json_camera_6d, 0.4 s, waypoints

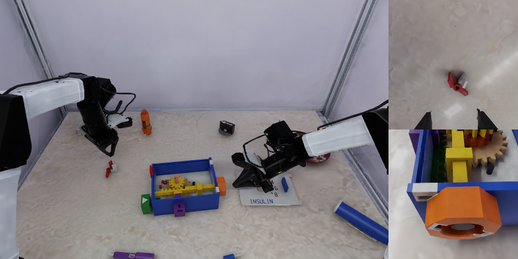R 127 162 749, -81 51 28, -13 -63 76, 0. L -281 64 815, 3 72 69, 74 45 -50, 42. Camera 665, 0 -77 -64
{"right": {"position": [0.127, 0.162, 0.749], "rotation": [-0.566, -0.587, -0.579, -0.126, -0.633, 0.764], "gripper": 0.000}, "left": {"position": [-0.281, 0.064, 0.815], "rotation": [0.674, -0.525, 0.520, 0.738, 0.450, -0.502], "gripper": 0.042}}

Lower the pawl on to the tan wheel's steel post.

{"right": {"position": [0.127, 0.163, 0.749], "rotation": [-0.566, -0.587, -0.579, -0.126, -0.632, 0.764], "gripper": 0.000}, "left": {"position": [-0.278, 0.072, 0.820], "rotation": [0.686, -0.513, 0.516, 0.726, 0.434, -0.533], "gripper": 0.043}}
